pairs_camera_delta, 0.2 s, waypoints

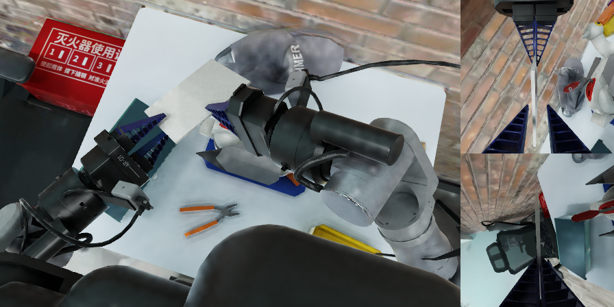R -30 -74 633, -66 -38 65, 35 61 71, 4. L -111 -50 660, 76 -63 16, 36 61 71, 29. Camera 872, 0 -26 -97

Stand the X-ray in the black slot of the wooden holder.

R: position x=+0 y=+0 z=+0 grip=-4 | L: position x=-11 y=+9 z=-3 rotation rx=+0.1 ry=+0.0 rz=+0.0 grip=+1
